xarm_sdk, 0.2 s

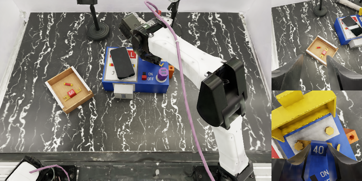R 428 -75 107, 53 -37 -76, -49 -87 8, 29. L 213 361 381, 91 -28 -31, -29 -96 4, 42. Camera -2 1 717, 42 0 -91, 0 -100 0
right.set_servo_cartesian([428.0, -74.8, 106.9, 174.4, -40.2, -26.1])
right.set_gripper_position(269)
left.set_servo_cartesian([213.1, 361.3, 381.0, 172.9, -71.6, -10.0])
left.set_gripper_position(397)

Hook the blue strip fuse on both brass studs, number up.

right.set_servo_cartesian([439.6, -61.4, 106.8, 178.0, -41.1, -28.9])
right.set_gripper_position(0)
left.set_servo_cartesian([213.1, 361.3, 381.1, 173.0, -71.6, -10.0])
left.set_gripper_position(399)
